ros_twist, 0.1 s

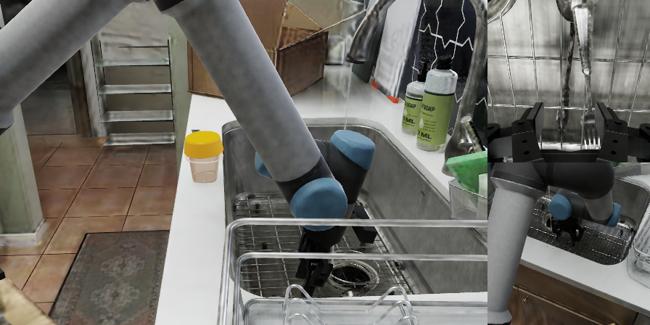R 525 -254 75, -15 18 -97, -69 -73 -3, 47. Camera -108 -659 648, 68 61 -40, 66 -75 0

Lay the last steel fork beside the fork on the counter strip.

twist: {linear: {x: 0.006, y: -0.038, z: 0.024}, angular: {x: -0.25, y: -0.21, z: -0.05}}
gripper: {position: 0.047}
